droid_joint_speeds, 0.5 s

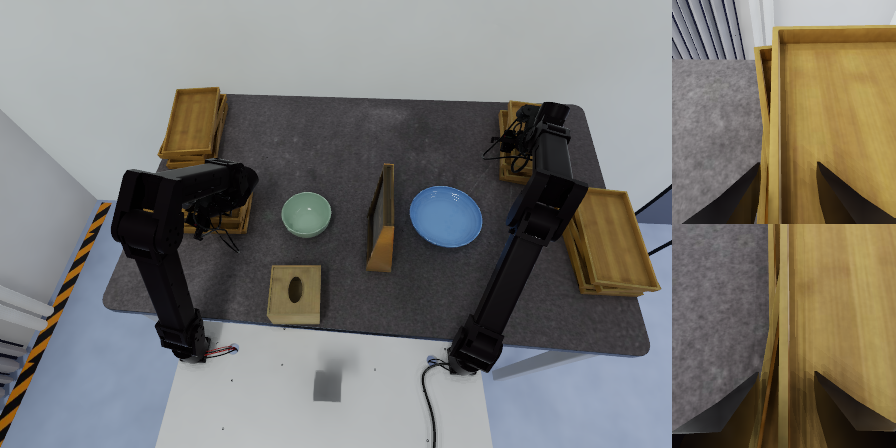R joints -23 142 123 -31 -9 -10, 595 -517 75, 65 -10 -75, -15 -99 0, 32. L joints -12 110 68 -61 -55 -108, 318 378 73, 2 83 -56, 100 -2 1, 32. Camera -135 -31 834, 50 3 -86, 4 -100 -1

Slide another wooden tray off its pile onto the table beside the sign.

[0.00, 0.01, 0.03, -0.02, 0.01, -0.01, 1.00, 0.00, 0.00, 0.00, 0.01, 0.00, 0.01, 1.00]
